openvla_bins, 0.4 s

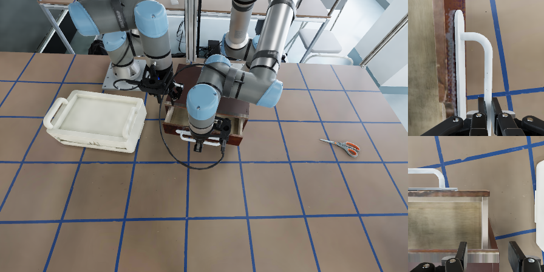R -143 -133 707, -6 50 87, -99 -16 3, 48. L -14 22 736, -3 35 94, -17 92 -35, 9. Camera 809, 6 -50 -86

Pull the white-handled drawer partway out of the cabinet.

128 128 128 128 128 128 139 128 128 128 128 128 128 71
